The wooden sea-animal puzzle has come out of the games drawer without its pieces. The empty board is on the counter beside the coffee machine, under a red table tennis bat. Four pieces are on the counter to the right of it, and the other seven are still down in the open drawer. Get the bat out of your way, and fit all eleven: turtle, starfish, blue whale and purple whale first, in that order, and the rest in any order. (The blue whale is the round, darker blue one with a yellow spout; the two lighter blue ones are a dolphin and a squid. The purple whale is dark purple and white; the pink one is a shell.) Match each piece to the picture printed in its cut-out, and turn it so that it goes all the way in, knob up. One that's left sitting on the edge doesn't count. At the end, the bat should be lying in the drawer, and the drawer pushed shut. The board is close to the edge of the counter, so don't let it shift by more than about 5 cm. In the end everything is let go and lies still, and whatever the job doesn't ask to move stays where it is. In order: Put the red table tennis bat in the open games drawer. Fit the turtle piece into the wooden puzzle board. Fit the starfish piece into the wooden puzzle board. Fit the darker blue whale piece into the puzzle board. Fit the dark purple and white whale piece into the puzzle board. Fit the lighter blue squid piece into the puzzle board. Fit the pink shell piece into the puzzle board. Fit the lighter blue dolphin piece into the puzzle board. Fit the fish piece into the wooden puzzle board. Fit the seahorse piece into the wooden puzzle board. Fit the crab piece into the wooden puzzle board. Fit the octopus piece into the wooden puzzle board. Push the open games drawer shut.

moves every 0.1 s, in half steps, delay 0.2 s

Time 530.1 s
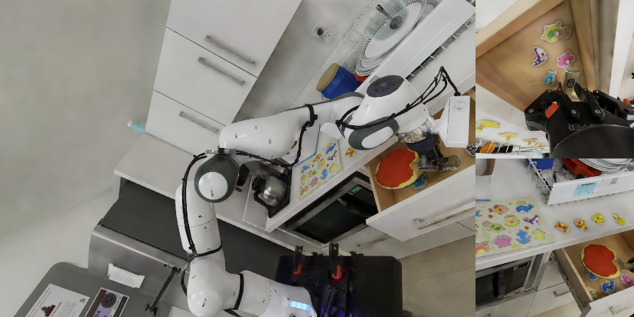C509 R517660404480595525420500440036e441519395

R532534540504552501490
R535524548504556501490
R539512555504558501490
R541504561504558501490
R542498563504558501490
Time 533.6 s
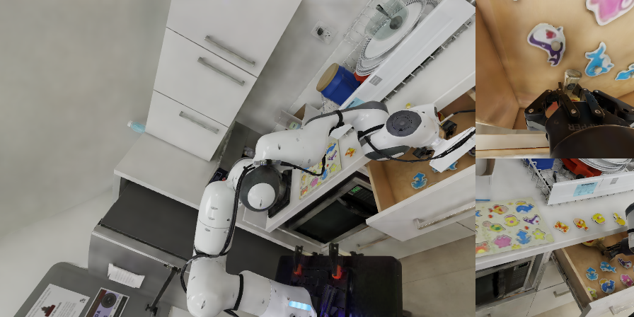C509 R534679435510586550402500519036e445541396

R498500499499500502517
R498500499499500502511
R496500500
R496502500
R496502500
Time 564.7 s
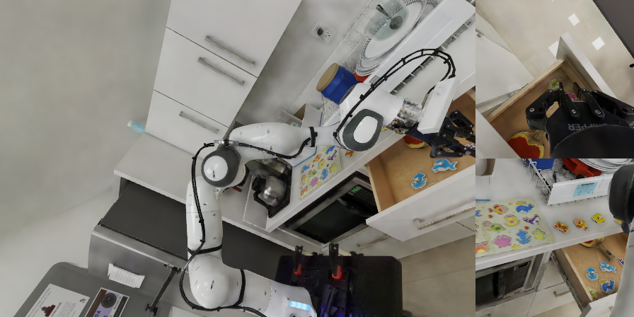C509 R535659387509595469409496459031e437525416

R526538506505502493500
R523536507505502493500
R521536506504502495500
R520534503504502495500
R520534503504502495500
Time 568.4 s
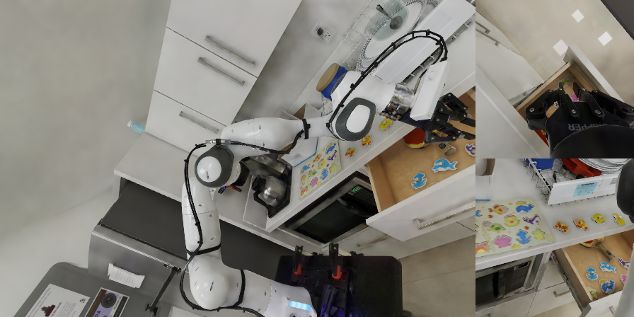C509 R542646389514595473407503463031e436519414

R478490491495494507500
R483488494496496505500
R486488497
R492490499
R496494499
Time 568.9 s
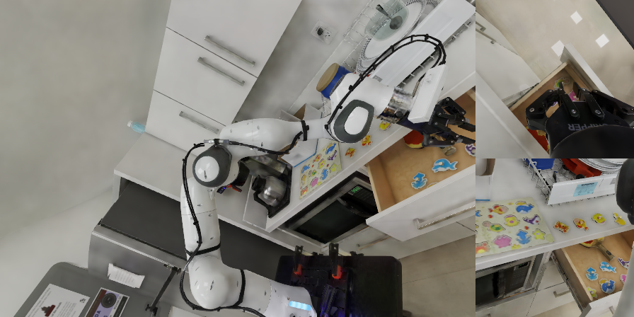C509 R539646388512595471408500461031e435518415

hold
hold
R503504499
R504504501
R504504501
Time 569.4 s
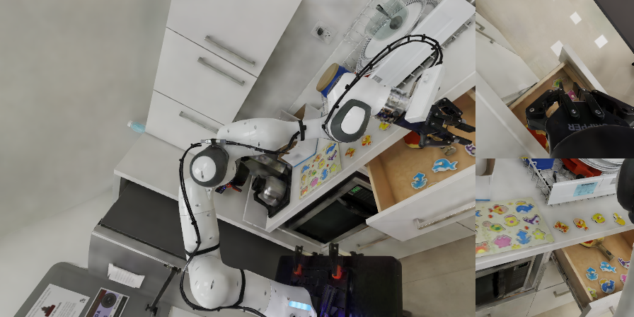C509 R538645387511595471408499460031e434515415

R504504501
R504504501
R504504501
R504504501
R504468501
R504432501
R504408501
R499394502
R491450501
R485512501
R484568498
R487600499
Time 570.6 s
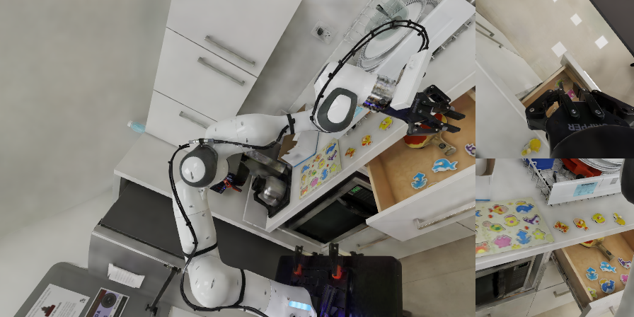C509 R540632388512595471408500461031e432511415

R500612500
R509614499
R518612498504502495500
R525602501505504493500
R526590504505506493500
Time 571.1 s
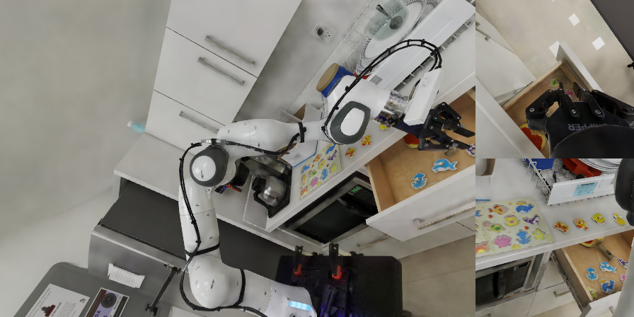C509 R535650387509595469409496458031e435518415

R528578504505506493500
R528556506505506491500e520552482
R527548508507506492500e518544481
R526542506507506492500
R525538503505506493500
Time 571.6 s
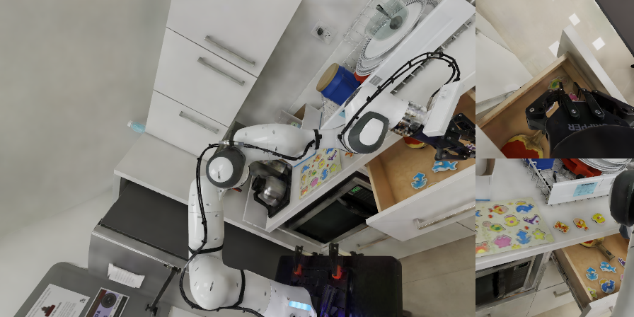C509 R535662387510595470409496459031e438527415

R523536502505504493500
R522534504503504493500
R520534503503504493500
R520532503502504494500
R520532503504504495500
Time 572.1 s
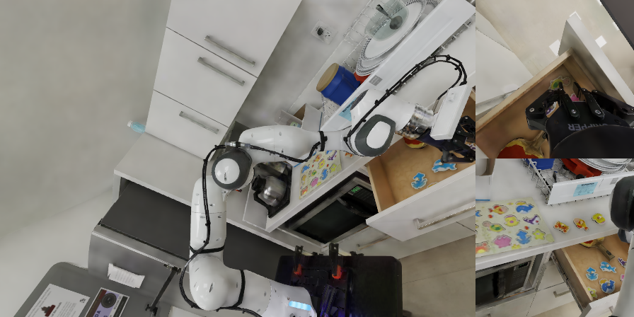C509 R536666387510595470409496459031e440531414

R521526502505506493500
R519520501505506493500
R519516501505506493500
R518512503505506493500
R518512505505504493500
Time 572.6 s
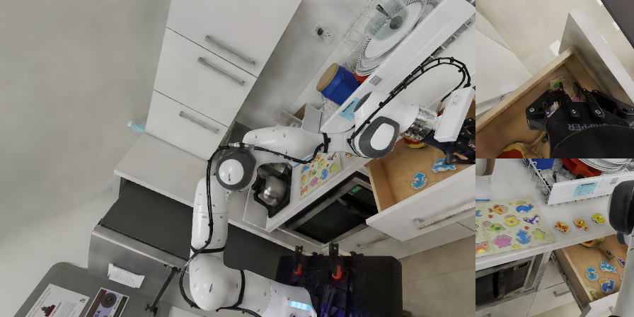C509 R536669387510595470409496459031e440533414

R518512505504504495500
R515512501504504495500
R511510500
R506506500
hold
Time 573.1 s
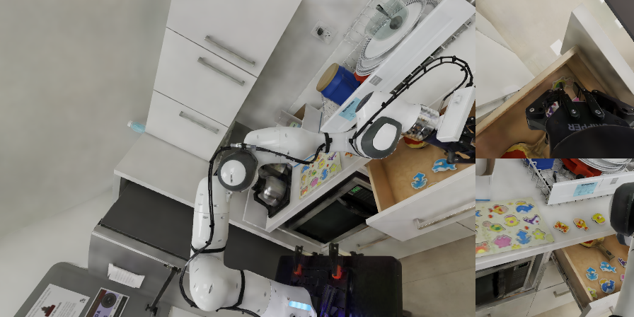C509 R538670387511595472408499460031e441534413

hold
R499498504
R497498501
R497498501
hold
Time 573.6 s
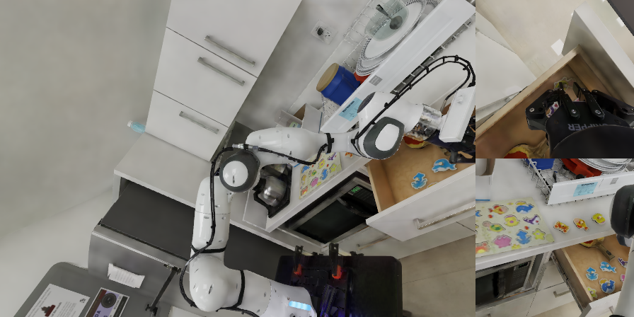C509 R539671387512595472408500461031e441536412

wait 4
R497510501
R497522501
R497524501
R500528500
R502528501
R506528500
R508526501
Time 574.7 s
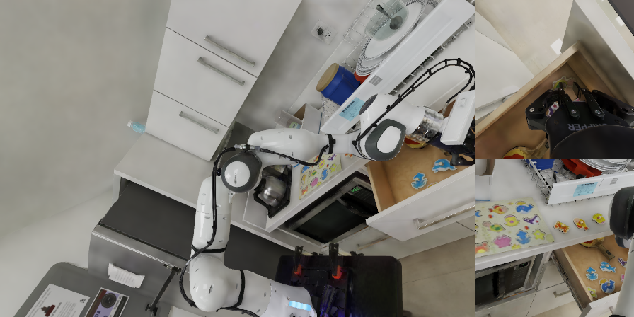C509 R537674388511595472408499461031e441537412

R508526501
R509526499
R509522499
R509518499
R510512497
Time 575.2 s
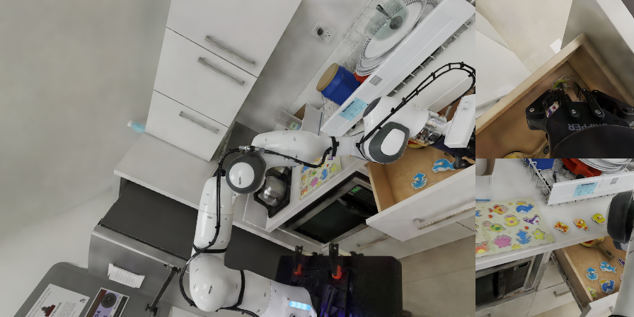C509 R537677388511595472408498460031e441540412

R510508497
R510506497
R510504497
R508504497
R505504498
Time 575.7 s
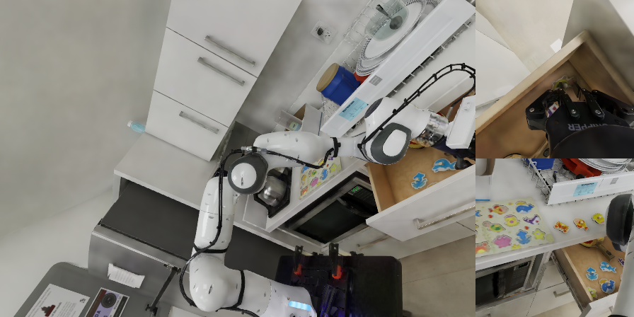C509 R537678388511595472408499460031e441541412

R503504499
hold
hold
R499498502497500501468
R499498502497500501468
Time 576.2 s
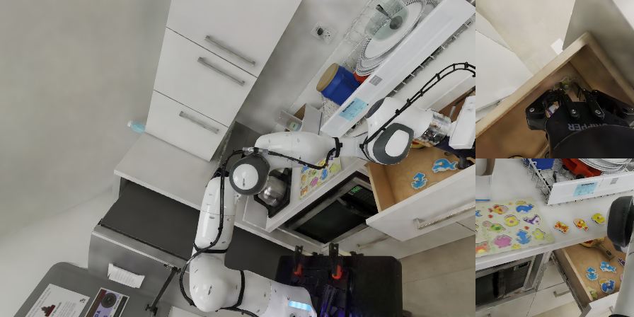C509 R538679388512595472408500461031e442542412

R498498499497500501471
R496500499497500501481
R494500498497498501488
R496500499497498501488
R496500499497498501488
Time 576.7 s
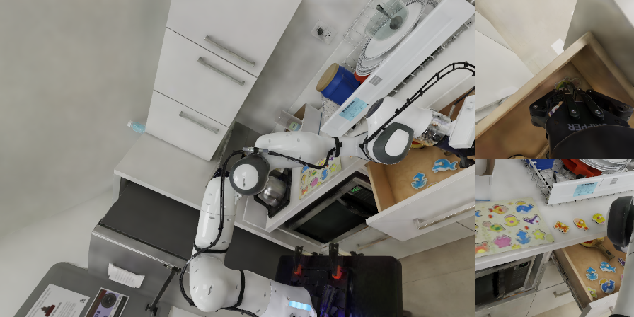C509 R539679388512595472408500461012e442542412

R496500499
R496500499
R496500499
R494500498
R494500498
R494500498
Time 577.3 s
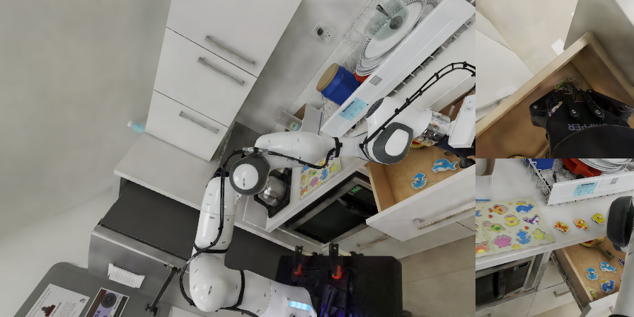C509 R539679388512595472408500460012e442542412

R494500498
R494500498
R494462498502504501490
R494424498502508501490
R494384500504520500490
R495350502508530497490
R488328515511538498490
R476320523514542497490
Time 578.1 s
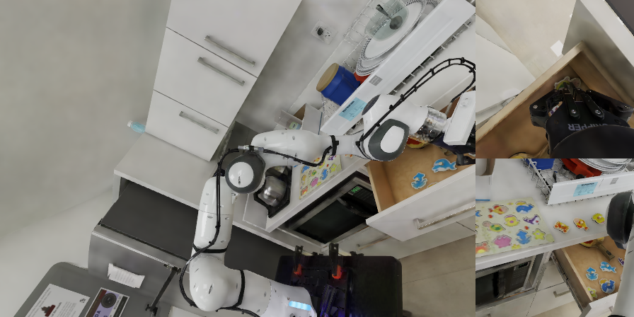C509 R540670387512595470406501466012e440536413

R459326544516546498490
R445334560517548496490
R427358585517548496490
R416376603517550496490
R412410606516544498490
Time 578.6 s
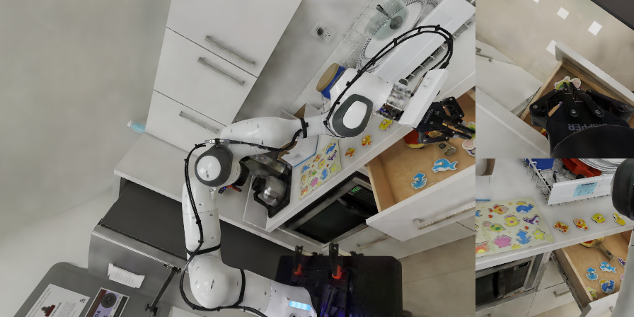C509 R537641392507595471400505492012e433516418

R417436599514538497490e436418521
R423454590514534497490e446432513
R443468560511524498490
R446474558509524499490
R446476563509526499490
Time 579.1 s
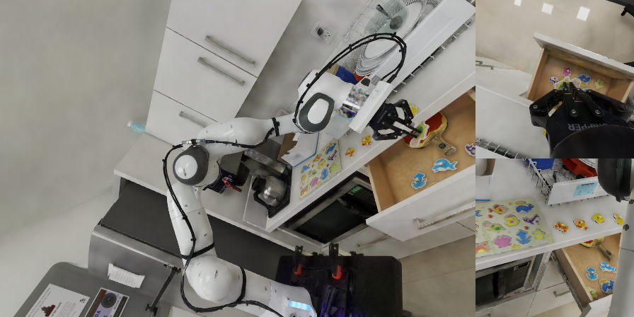C509 R525631410503596474401508515012e423504424

R448476570510526497490
R443478581510528497490
R441478587511530498490
R439480588511532498490
R453480568511524498490
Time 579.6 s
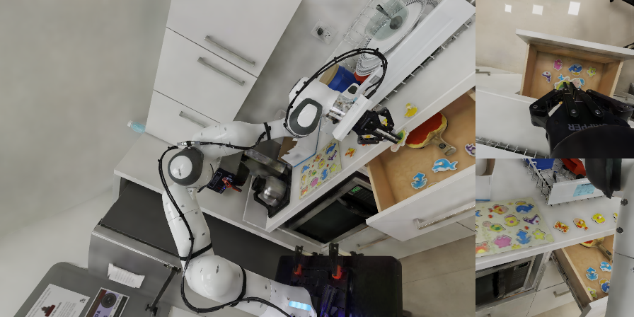C509 R516630422501597474405509530012e418501428

R453480568511524498490
R449480571511526498490
R443480581511530500490
R453480568511524500490
R451480571511524500490
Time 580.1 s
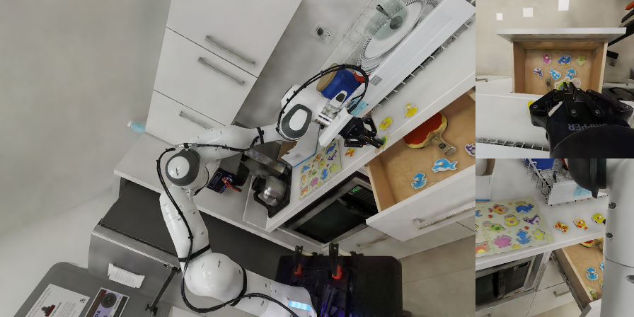C509 R508630435499597476411510545012e412499433

R451482573511528500490
R447482578511530500490
R442482585509530499490
R438480590509530499490
R435480591509530499490e466476504
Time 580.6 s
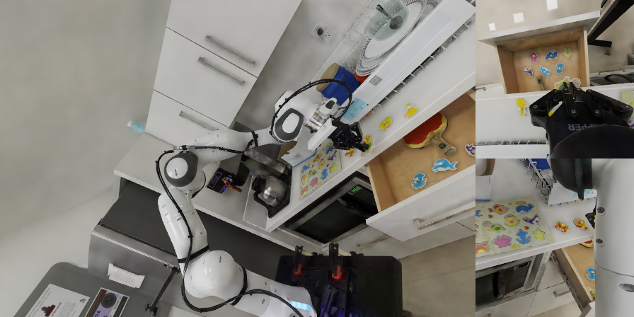C509 R499630447496597477420511559012e407498436

R450482569511524500490e478478496
R451482567510524502490
R446482569510526502490
R439482582510530502490
R447482572512524502490
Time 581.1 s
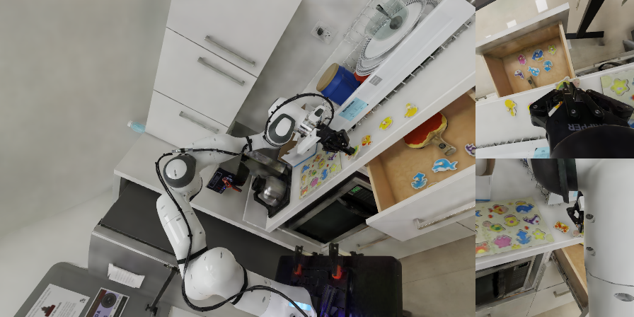C509 R490630460495597478430513571012e402498440

R444482575512524502490
R443482577509526504490
R436482583509528504490
R448482570509522504490
R447482576509524504490
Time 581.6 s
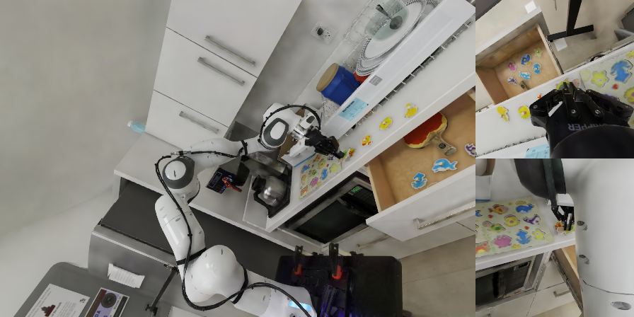C509 R481630471493598479443513581012e397497442

R445482577509526504490
R440482584509528504490
R435482593509530504490
R433482596509530504490
R433484596509532504490
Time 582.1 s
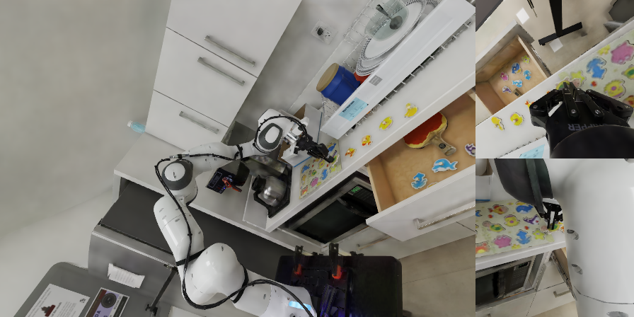C509 R470629483491598481456513589012e392497445

R452484576509524504490
R452486574507524505490
R449488577507526505490
R443488587507530505490
R454490576507522505490
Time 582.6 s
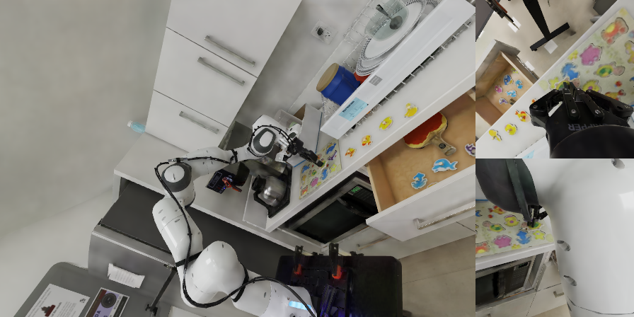C509 R460629495488598483471513595012e387497447

R453494578505522504490
R456496575505522504490
R458498576505524504490e498514510
R462498571505520504490e500514511
R471496560505516504490
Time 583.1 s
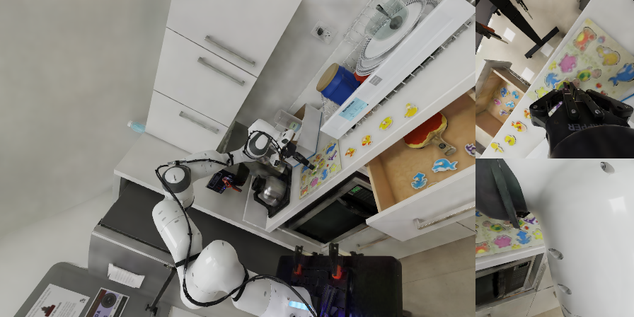C509 R450628506486598485485513598012e384498449

R480502548505512504490
R486506542505510504490
R487510540505510504490
R488512538505508504490
R488510538507508505490
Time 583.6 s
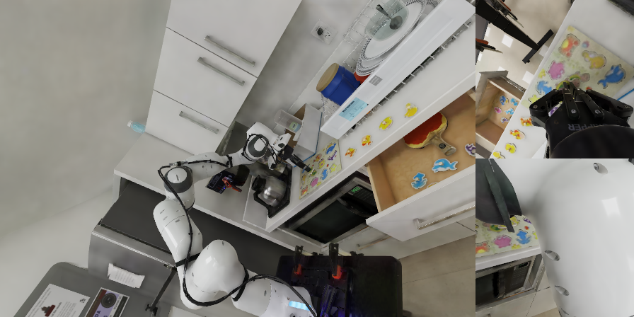C509 R446630511485598486493513599012e383500450

R489510539507506505490
R489508539507506505490
R492506538507506505490
R493502534507504505490
R497498531507502505490
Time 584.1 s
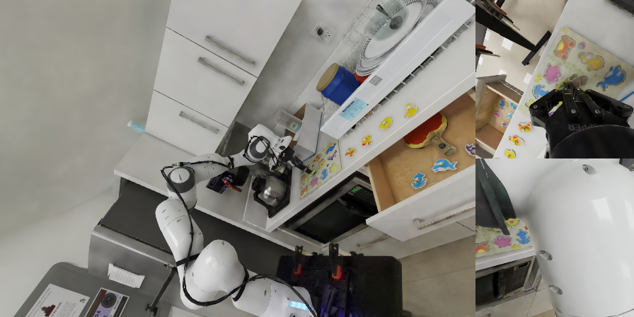C509 R444632513484598486497514599012e383502452

R498494527507502505490
R498494527507502505490
R496494526507502505490
R498494521505500504490
R499496513
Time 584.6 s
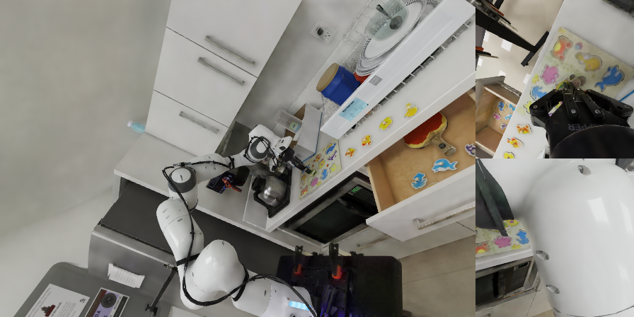C509 R443633515484598487498513599012e383503452

R502500505
hold
hold
hold
hold
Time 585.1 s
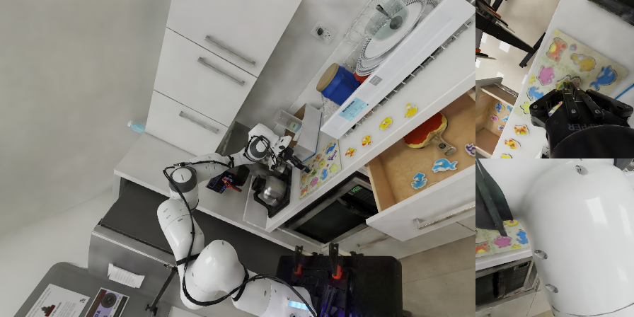C509 R443632517483598488499512599012e383503453

hold
hold
hold
hold
hold
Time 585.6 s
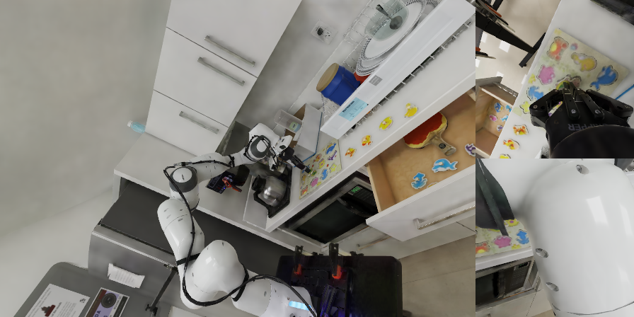C509 R443632517482598488497511599012e384503453

R497496503
R496492505499496502490
R496494505
R499494504
R502502501
R503508499
R503512499
R503514499
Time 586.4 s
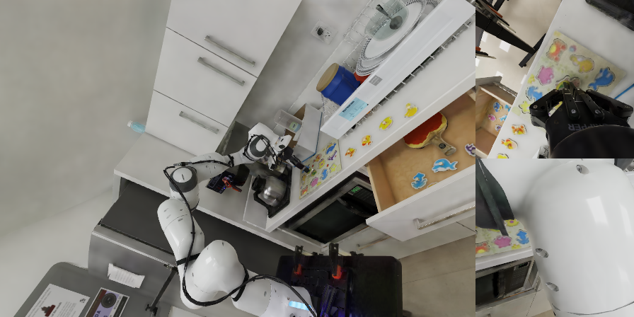C509 R443632518481598488496511599012e384504453

R503514499
R504512501
R504510501
R506510502
R506508502
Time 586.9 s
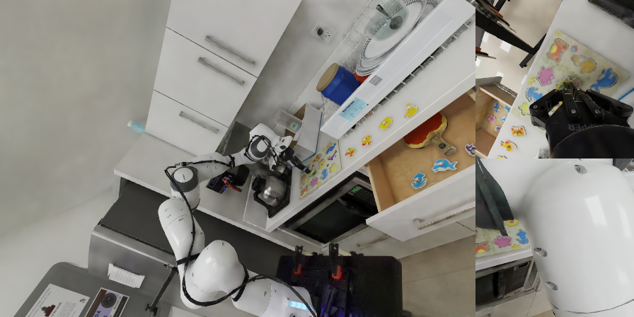C509 R442633517481597487495512599012e384504453

R506506502
R505506504
R505504504
R505504504
R506504502
R504504501
R504502501
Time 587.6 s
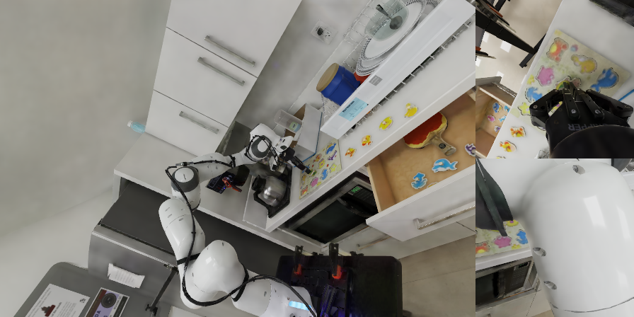C509 R443634517481597487495512599012e384505453

hold
hold
hold
R497500501
R495500502
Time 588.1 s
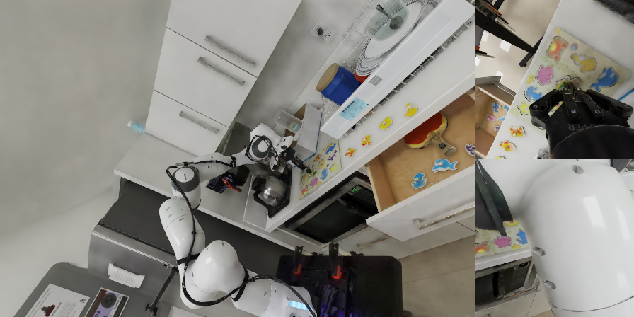C509 R443634518482598488495512599012e384505454

R494500504
R494500504
R494498504
R494498504
R494498504
R494498504
R495500502
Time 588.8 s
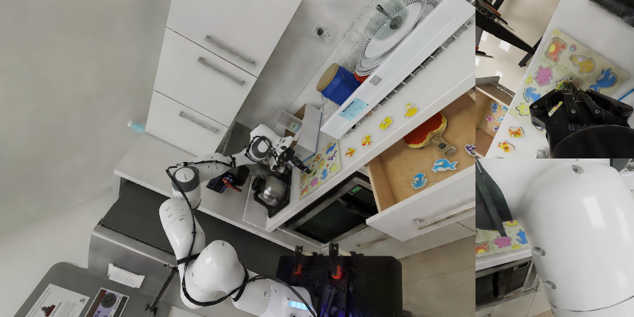C509 R442634518481598488495511599012e384505454

R496500500
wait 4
R501496498497502497490
R501494496495504496490
R504492495493504495490
R507490492491502495490
R511488489491502495490
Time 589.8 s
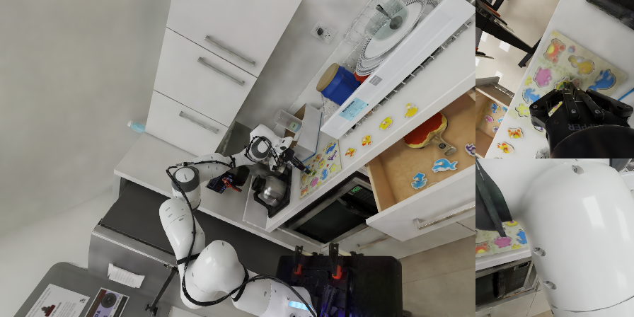C509 R441634519481598488496511599012e384505454

R512488485490502494490
R510490485489500496490
R508490486489500496490
R508494486491500496490
R508496486491500496490
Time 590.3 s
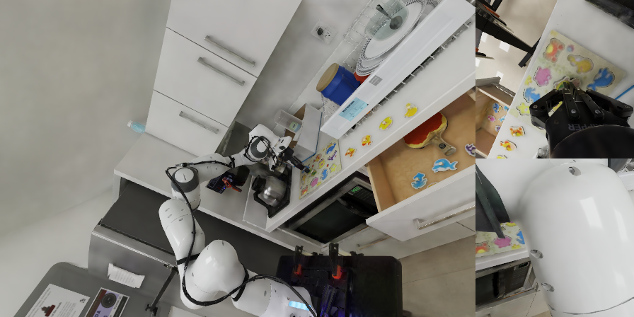C509 R442633519483598488497512599012e383505454

R506500485491500496490
R506502485491498496490
R508504486491498496490
R507504488491498496490
R507502488493498497490
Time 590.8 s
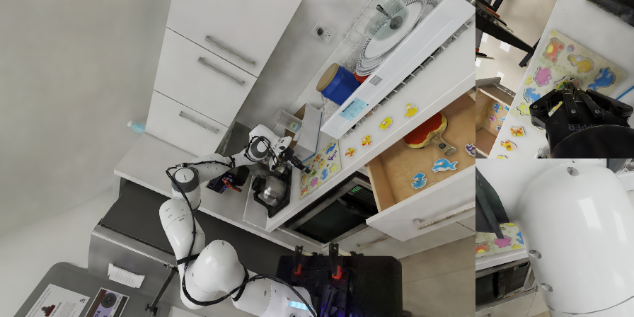C509 R442634519483598487497513599012e383506454

R507500488493498497490
R507498488493500497490
R506496490493500497490
R506496490493500497490
R506496490493500497490
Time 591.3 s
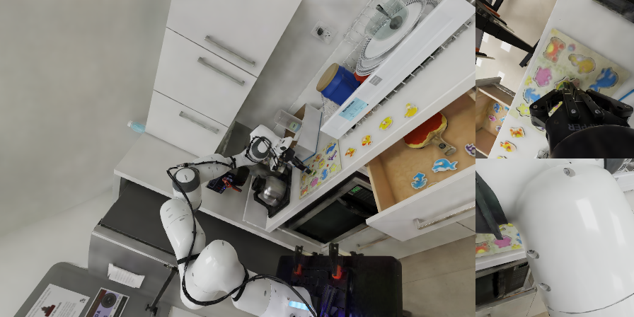C509 R442635519483598487497513599012e383506454

R506496490494498498490
R505496491
R502496494
hold
hold
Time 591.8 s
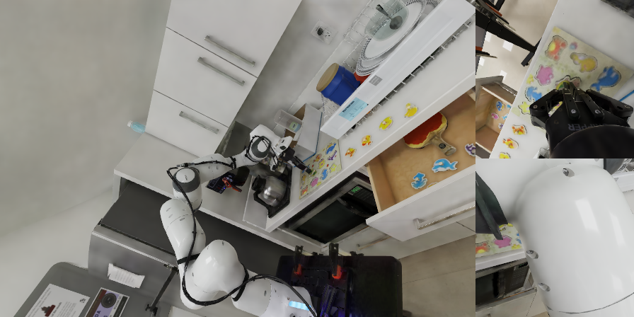C509 R443634517484597484497516599012e383506455

hold
R497500501
R497500503
R494500504
R493500506
R493500506
R493500506
R494502504
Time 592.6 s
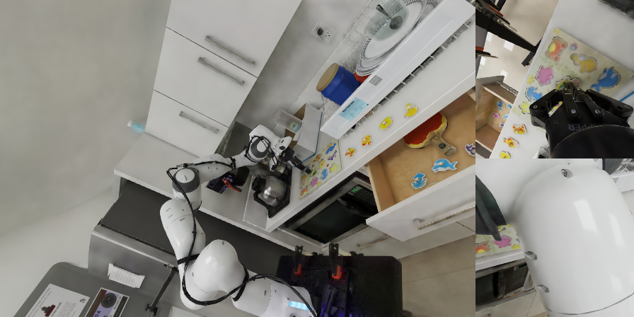C509 R442634518484597484497516599012e383506455

R494502504
R497502503
hold
hold
hold
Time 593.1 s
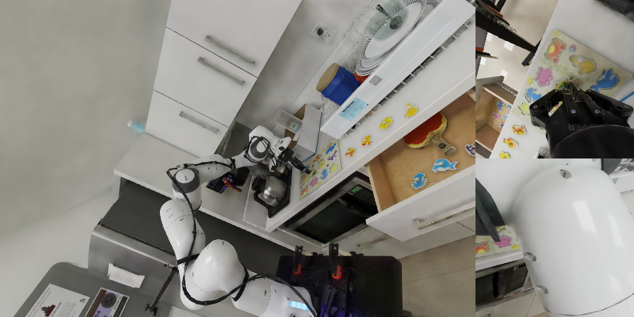C509 R442634518484597484497516599012e382506455

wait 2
R502498501500502500490
R503496499
R506492496498500499490
R508490495
R509488493496500499490
R509488493
R507490494
R504494495
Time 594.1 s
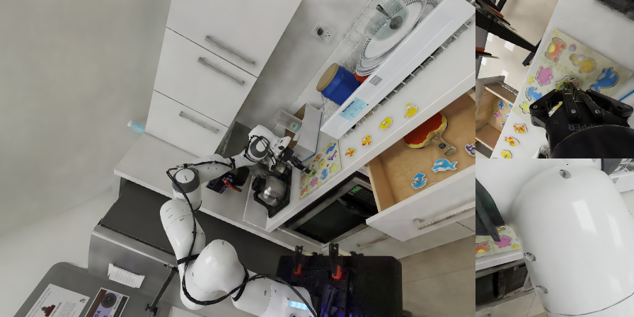C509 R443633518485597483497517598012e382506455

R502498494
R502500494
R501504496
R501506496
R501508496
R501510496
R503508499
R503508499
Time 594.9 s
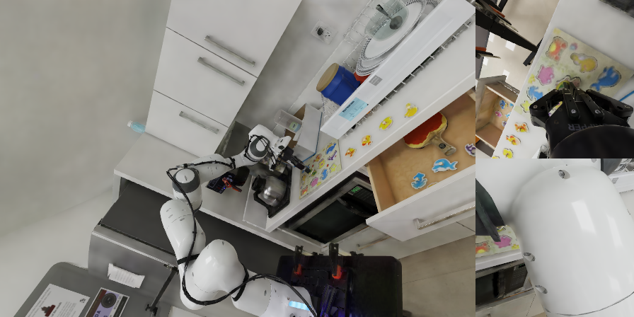C509 R443634517485597482497518598012e382507455

R502504501
R502504501
R503502503
R503502503
R503502503
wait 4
R500502504
R496502505
R493502506
R492500505
R491500507
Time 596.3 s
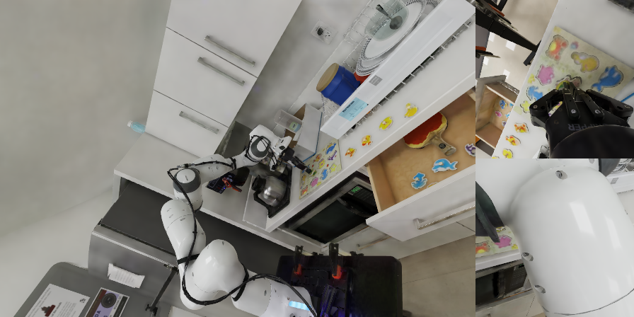C509 R443635517485597482497518598012e382507455

R491500507
R491500507
R492500505
R492500505
R492502503
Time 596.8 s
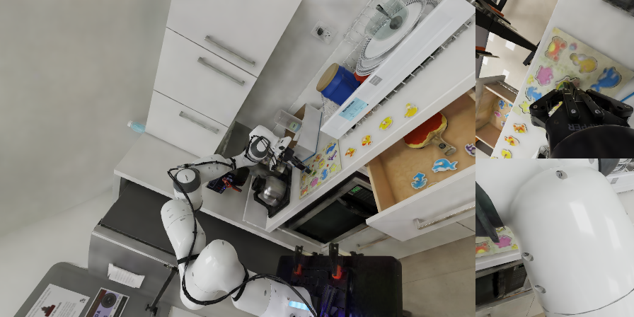C509 R442635518485597482497518598012e382507455

R493502502
R493502502
R495500502
R495500502
R495500502
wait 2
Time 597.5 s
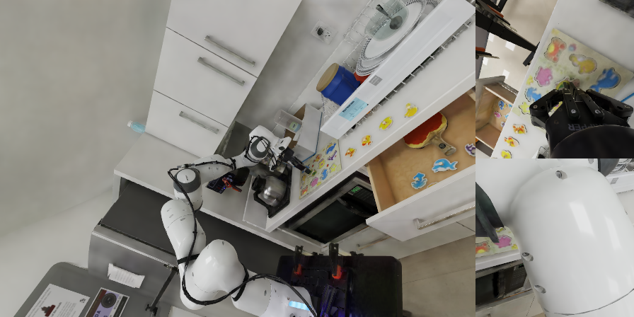C509 R442635519485597482497518598012e382507455

hold
hold
hold
hold
hold
hold
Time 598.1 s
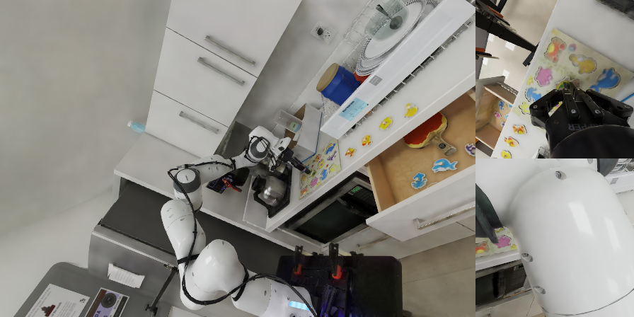C509 R441635519485597482497518598012e382507455

R501500498500500500514
R500500500500500500514
R500490500500500500514
R500482500500500500506
R502466501
R503450499
